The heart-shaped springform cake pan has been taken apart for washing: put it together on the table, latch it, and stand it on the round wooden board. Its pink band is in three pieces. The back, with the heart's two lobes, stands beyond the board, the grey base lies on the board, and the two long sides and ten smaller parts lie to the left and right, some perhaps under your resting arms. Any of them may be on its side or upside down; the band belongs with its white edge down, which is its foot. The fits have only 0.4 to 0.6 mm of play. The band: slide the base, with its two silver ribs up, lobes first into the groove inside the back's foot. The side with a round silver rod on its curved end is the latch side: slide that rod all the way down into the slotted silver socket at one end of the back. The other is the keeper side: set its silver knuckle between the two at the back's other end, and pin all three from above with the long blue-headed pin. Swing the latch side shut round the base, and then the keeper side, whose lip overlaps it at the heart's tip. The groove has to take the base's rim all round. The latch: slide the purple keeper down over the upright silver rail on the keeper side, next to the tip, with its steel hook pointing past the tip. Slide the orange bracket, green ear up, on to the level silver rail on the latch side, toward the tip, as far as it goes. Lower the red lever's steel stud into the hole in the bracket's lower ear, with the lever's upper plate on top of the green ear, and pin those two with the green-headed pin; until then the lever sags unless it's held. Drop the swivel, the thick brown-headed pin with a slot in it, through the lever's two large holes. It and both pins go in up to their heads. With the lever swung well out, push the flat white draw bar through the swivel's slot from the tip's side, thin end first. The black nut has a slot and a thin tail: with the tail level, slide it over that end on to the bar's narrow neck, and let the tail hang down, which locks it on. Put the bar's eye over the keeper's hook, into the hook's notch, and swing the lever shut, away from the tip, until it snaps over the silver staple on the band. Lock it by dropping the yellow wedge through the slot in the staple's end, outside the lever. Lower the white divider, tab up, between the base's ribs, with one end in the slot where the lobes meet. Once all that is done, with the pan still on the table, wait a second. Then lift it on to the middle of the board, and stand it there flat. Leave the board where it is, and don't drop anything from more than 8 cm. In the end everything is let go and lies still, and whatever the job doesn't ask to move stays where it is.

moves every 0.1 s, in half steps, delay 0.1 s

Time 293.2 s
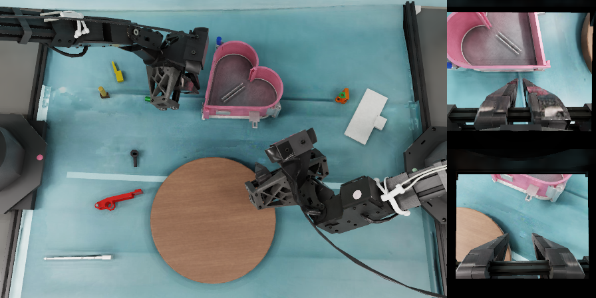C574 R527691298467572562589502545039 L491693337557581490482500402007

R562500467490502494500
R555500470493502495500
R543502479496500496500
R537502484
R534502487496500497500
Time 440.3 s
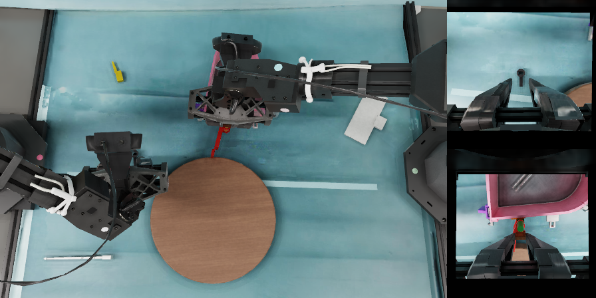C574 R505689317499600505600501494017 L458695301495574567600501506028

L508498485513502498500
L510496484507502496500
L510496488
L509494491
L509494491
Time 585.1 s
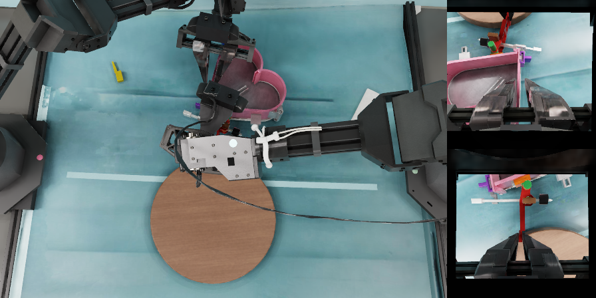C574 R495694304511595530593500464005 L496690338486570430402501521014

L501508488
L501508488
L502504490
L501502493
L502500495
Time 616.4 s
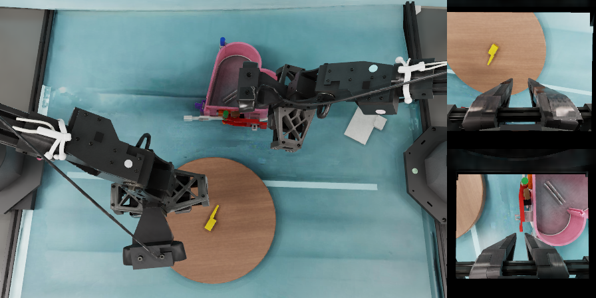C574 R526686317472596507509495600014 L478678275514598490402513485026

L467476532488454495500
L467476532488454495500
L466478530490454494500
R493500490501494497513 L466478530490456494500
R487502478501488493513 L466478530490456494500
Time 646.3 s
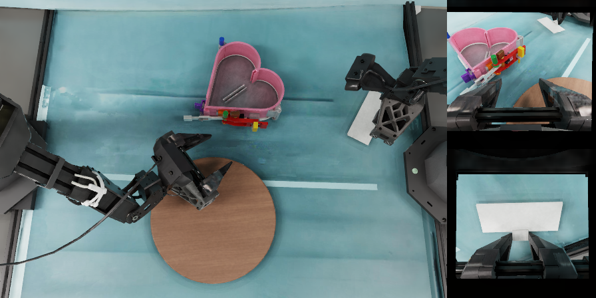C574 R591699323507600498549498587027 L503687303577529556559500419064

R470452502500506504490 L545468442485524492460
R450462498501512506490 L548466431483530493460
R446470496501512506490 L544468436486528494467
R435468490501516506490 L541470435489528496486
R424466487500522504490 L539470431490528498495
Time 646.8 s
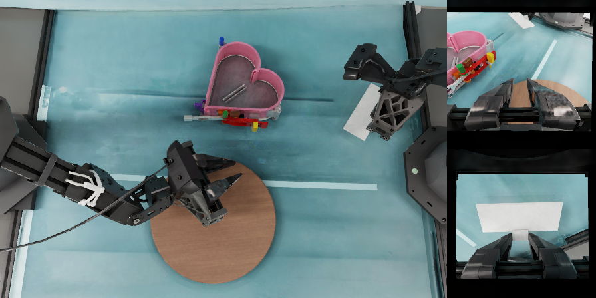C574 R586691322505600497556500583027 L512682292587531538543489410020

R421466486498522505490 L538470429489530496500
R419464485498522505490 L535470427490530498500
R418464483498524505490 L532472426491532500500
R415464482498522505490 L530472427492532502500
R415462482498522505490 L526474427495532503500
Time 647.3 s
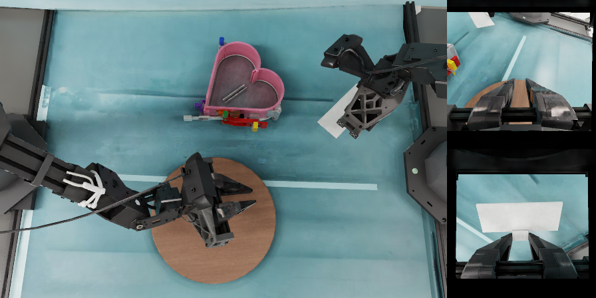C574 R569684317502600494573503568027 L519679276593535513521483404018

R413460483499524507490 L523474426497532504500
R417462481499524507490 L521474429497530504500
R416460479499522507490 L516476429497530504500
R414460480498522505490 L514478430500530504500
R415458482499522507490 L512480434501530506500
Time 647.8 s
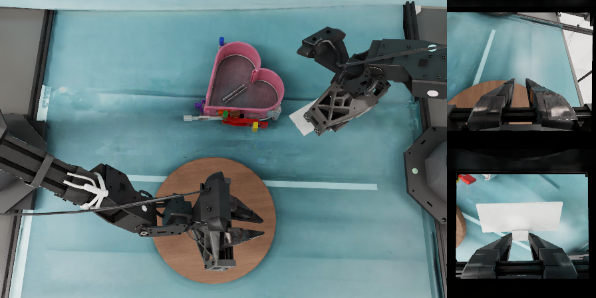C574 R552677313498600493585506552027 L521677262591541492500482402018

R414458480499524507490 L508480436504530507500
R413458479499524507490 L506484441506528508500
R415458478499522507490 L505486444506528508500
R415456478497522508490 L502488450509526509500
R413454479497524508490 L500494455513526512500
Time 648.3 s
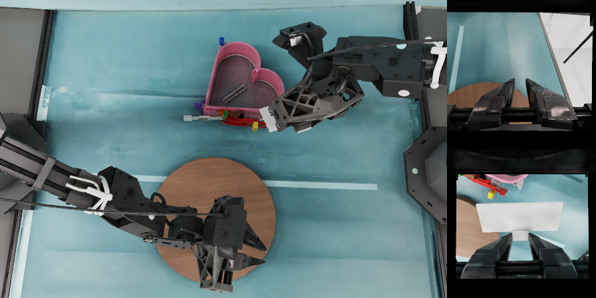C574 R538671310495600492593508535027 L521677252584549477482485403018

R416456479499524507490 L497498459513524512500
R416454479500522509490 L496502466515522513500
R417454477500522509490 L494510470519522515500
R423454480500520509490 L495510476516518514500
R432458480499518507490 L494514483523520515500
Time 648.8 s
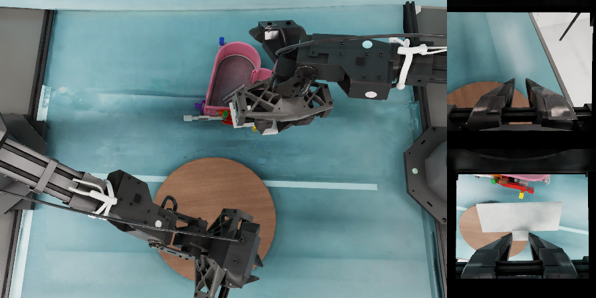C574 R521665306491599491598510514027 L519679245573561470467493406018

R436458483499516507490 L491518487528520520500
R455466487501510506490 L493522499535518521500
R475472490501502506490 L492520511537516520500
R486478494501498506490 L496520522538512519500
R490480498501498506490 L497516530540508518500
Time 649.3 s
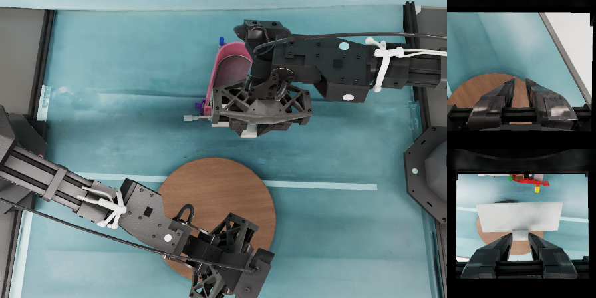C574 R513661304490599491599511505027 L516686246556580480453511412018

R490478498502498508490 L499510538541504515500
R490478498502498508490 L500506545541500515500
R490480498501500506490 L503502550542498513500
R495482498 L504498556543496510500
R498488496 L504490558542494508500
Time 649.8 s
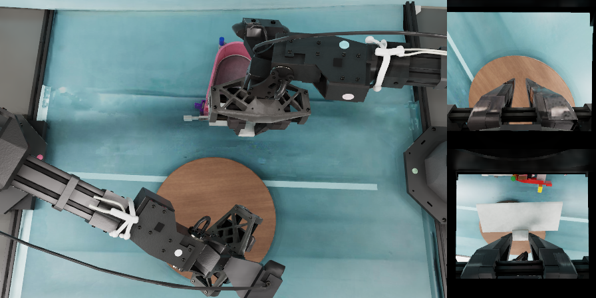C574 R512660304488599491599513505027 L514689258545589508450532420018

R499490498 L507484559544492507500
R502492499 L509478558543490505500
R502494499 L508474561544488503500
R500496500 L508466561543486501500
L507462559544484498500
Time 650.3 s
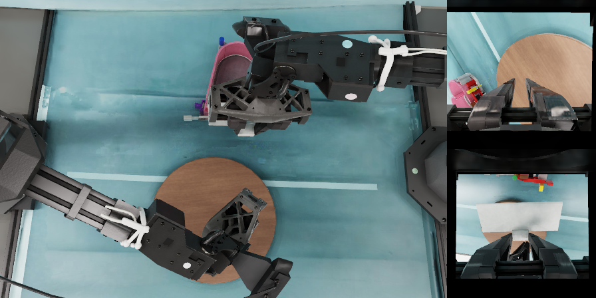C574 R512659303487599491599514505027 L514687271539584537452553430018

L508456556543484496500
L506452553544484494500
L505446551543482492500
L505442547542482490500
L504440543542482490500
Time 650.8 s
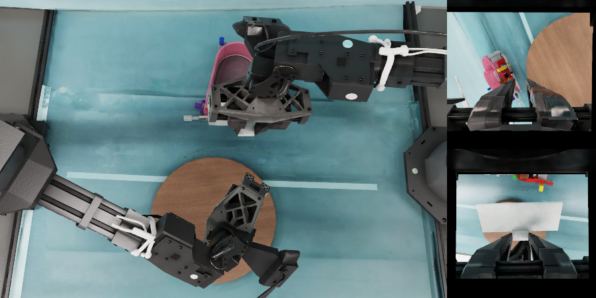C574 R512659303487599491599514505027 L514678285533564569461576448018

L502436539543482487500
L498434532542480486500
L497438526539482485500
L498454514527488487500
L498458510524488486500
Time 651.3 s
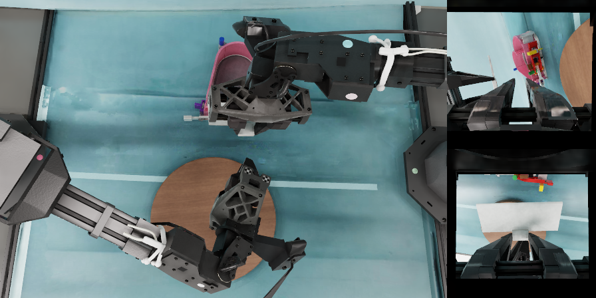C574 R512659303487599491599514505027 L514668293527540588471590468018

L497458508524488486500
L497460508523490488500
L498466505517492489500
L498470501514494488500
L497470499514492488500
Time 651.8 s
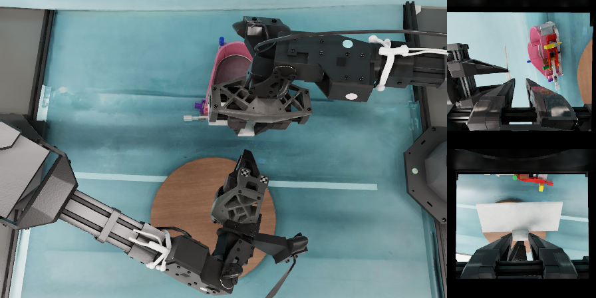C574 R511659303487599491599514505027 L513662295523526594477595480018

L497470499517492489500
L499476498513494491500
L497476499513496489500
L496476497514494488500
L496478497511496490500
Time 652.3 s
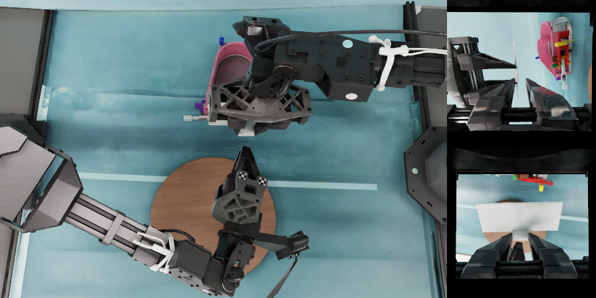C574 R511659303487599491599514505027 L512660296521516596481597487018

L500484496505498493500
L502486495502498495500
L500488496
L500488496502498495500
L500490496
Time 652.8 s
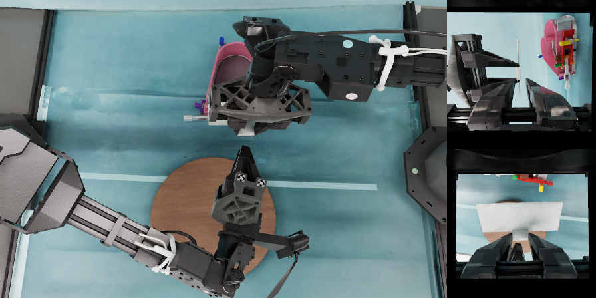C574 R511659303487599491599514505027 L512658296519513597482598490018

L500490496
L501494497
hold
hold
hold
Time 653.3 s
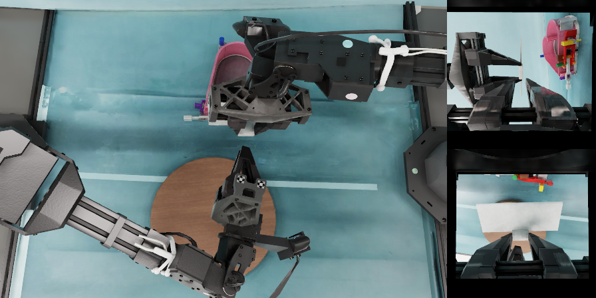C574 R511659303487599491599514505027 L512657295519512597484598491018

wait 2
L503504514
L506504526
L504506527
L503506532499500503500
L501504533
L501500529
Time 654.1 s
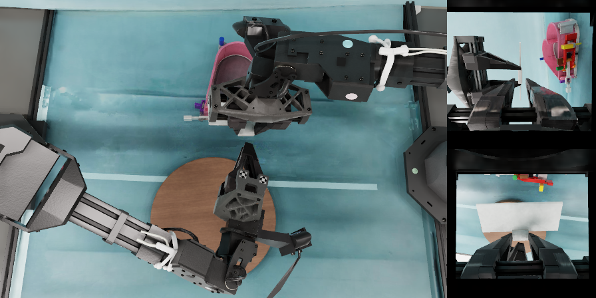C574 R511659303487599491599514505027 L513659298521513597484598491018

L498496528
L497496526
L498494528
L499494530
L497494526
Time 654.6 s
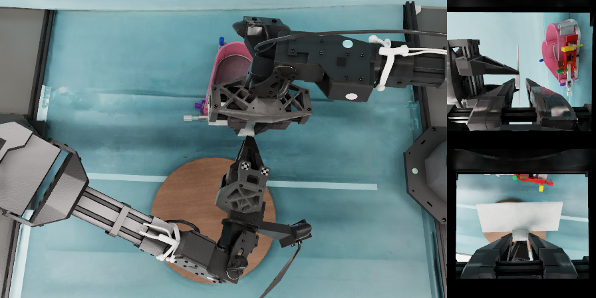C574 R511659303487599491599514505027 L514660301521513597484598491018

L496492520
L496492513
L496490511
L496490511
L496494511
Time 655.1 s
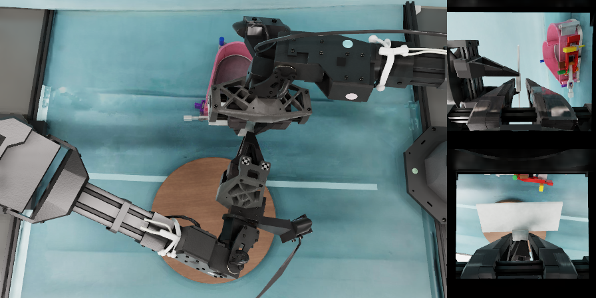C574 R511659303487599491599514505027 L514659303521513597484598490018

L496496506
hold
hold
hold
L500502500500500500483
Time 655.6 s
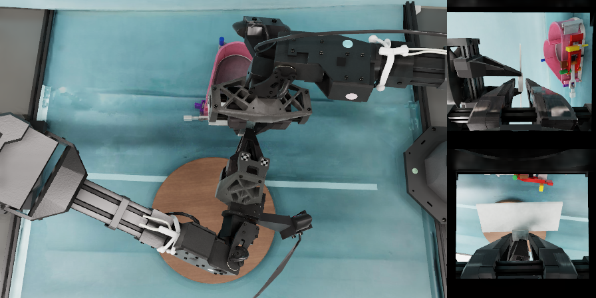C574 R511659303487599491599514505027 L513659304520513597484598490018

L500502500500500500483
L500500500499500498494
L500500500500500500494
L500500500500500500494
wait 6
R500500500500500500514
R500502500500500500509
R500502500500498500507
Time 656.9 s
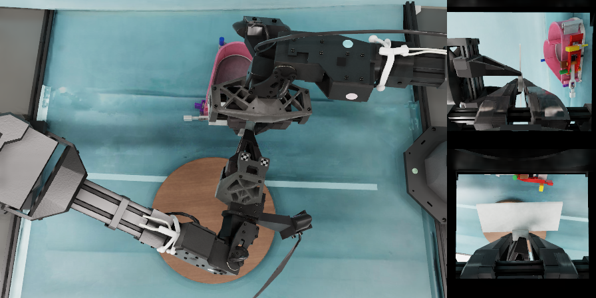C574 R511659303487599491599514505032 L514659304520513597484598490007

hold
hold
hold
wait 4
R504480503
R506460504
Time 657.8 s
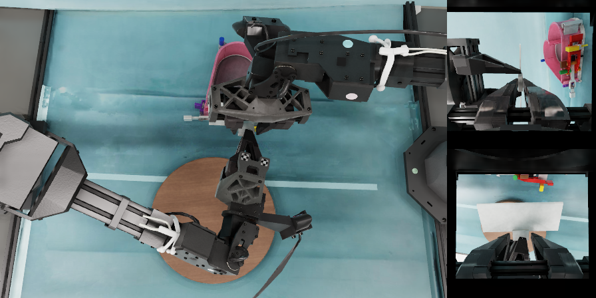C574 R512659303487599491599514506036 L514659304520513597484598490007

R505442506
R504436507
R494460523505502506500
R487486540509504509500
R479506564516502514500
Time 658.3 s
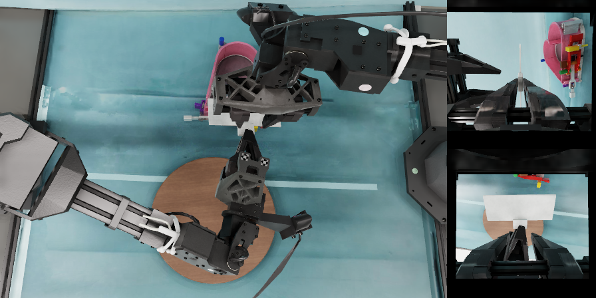C574 R513651304486599492599514507036 L514659304520513597484598490007

R475514580520502517500
R481516570517502512500
R487522572517502512529 L499502503496498497494
R489528577521500510529 L498502505494496496494
R489530586523498511517 L500502509491496496494
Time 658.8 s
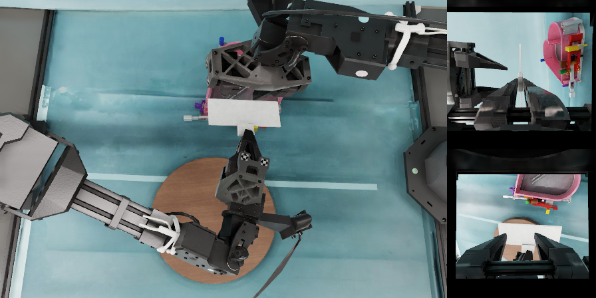C574 R507653320474596507596525510063 L513659304520514597484598489007

R493524566517500507500 L502498508491496496494
R496526567517498507500 L501498511489496492494
R496530573521496505500 L502498513486494489494
R496532585524496508500 L502498513484494490494
R501528569518498504500 L503498510487494493494
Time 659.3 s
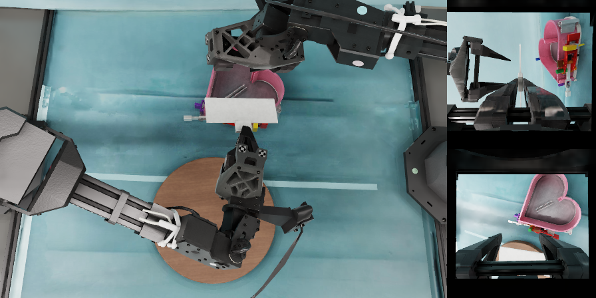C574 R506655333466592519594531516065 L512660306517520597487598482007

R503532568518496504500 L503498514484492490494
R505534573521492503500 L504500518478492487494
R504534580525492505500 L504500521474490484494
R511536589527490504500 L502500526471488483494
R513538589530488503500 L502502526469488482494
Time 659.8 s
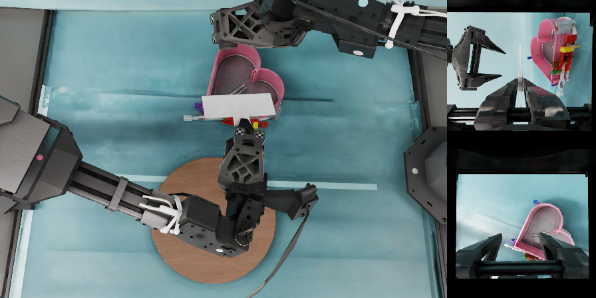C574 R506659350458584534590533529065 L512661310512534593496594466007

R513538576525488501500 L504500521472488485494
R517540574527484500500 L504502522471488483494
R521542579530482501500 L504502525466486481494
R519538560521488498500 L505500520474490484494
R521540556521484498500 L504500522474488484494
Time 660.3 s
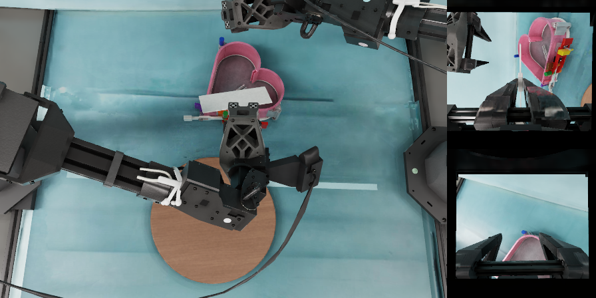C574 R509662365451574546585529544065 L511663315507550586507586449007

R523544555528476497500 L504504522469488482494
R529548557530472498500 L504502527462484479494
R537550555530472498500 L504500534460482478494
R538552541528468497500 L504504534460482478494
R537554529527466496500 L504502531460484478494
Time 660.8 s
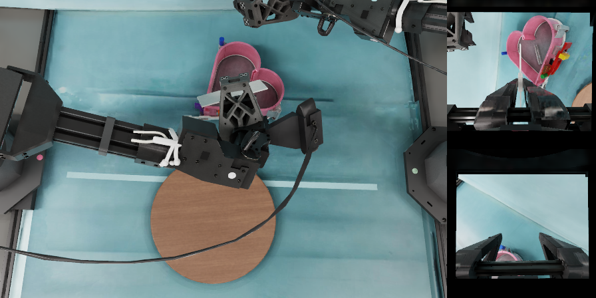C574 R514667376441562552574516565065 L510664321505569572523569432007

R538556513523464497500 L505504529460484478494
R539558503520464499500 L505506529461484479494
R542560490516462501500 L504506527461484479494
R545562478514460502500 L504508530461484479494
R547562463511460504500 L503508528461486479494
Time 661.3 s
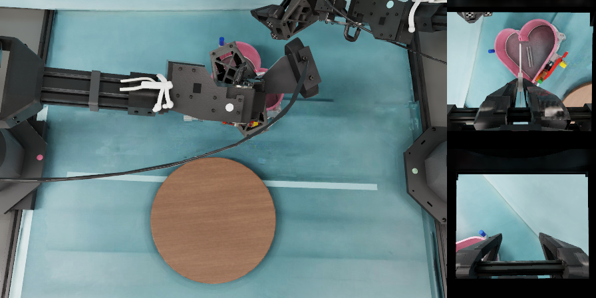C574 R522674378426551545552500585065 L510665329508586550542542420007

R548562453509458504500 L503510528462486481494
R549556442504460507500 L504508527464486482494
R552552434500462509500 L505508524466486481494
R538542450496474506500 L505506515476492487494
R538538445493476508500 L506504508484496490494
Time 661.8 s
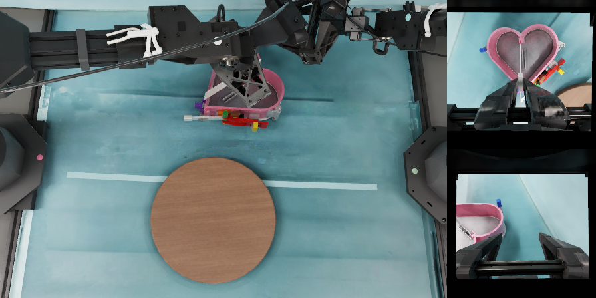C574 R532681367412542523522492597065 L509666336516595526557513419007

R540536433492474511500 L505504502487498493494
R538534438492476511500 L507502501490500494494
R539528440488480513500 L506500504493500495494
R538526441487482513500 L505502506493498495494
R536524442487484511500 L508502503493500495494
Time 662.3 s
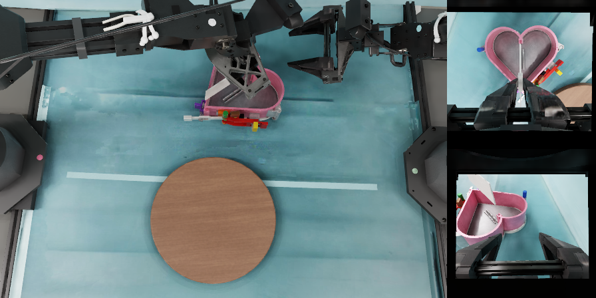C574 R538684356406534507505493600065 L509667337518596521559507419007

R526522462487490506500 L507502501496500496494
R521520467487492504500 L505502502496500496494
R521520467487494504500 L506500504496500496494
R522520469487494504500 L506500504495500494494
R517520476489498501500 L506508504
